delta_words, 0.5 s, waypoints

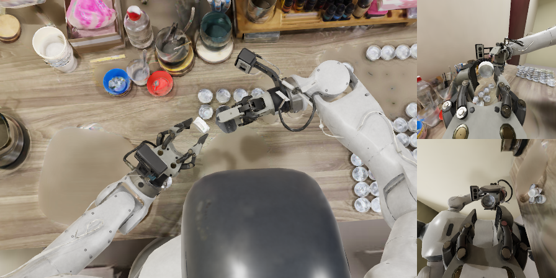R 26 1113 217, -94 -4 -33, -6 100 3, 42. L -24 1116 196, 68 -30 67, 71 5 -70, 34. Camera 1342, 0 99 16, 100 0 0

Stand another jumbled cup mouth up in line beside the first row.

R left 6 down 4 near 2 tipaway 0 open 1 L right 2 away 2 tipaway 1 tipright 1 close 2
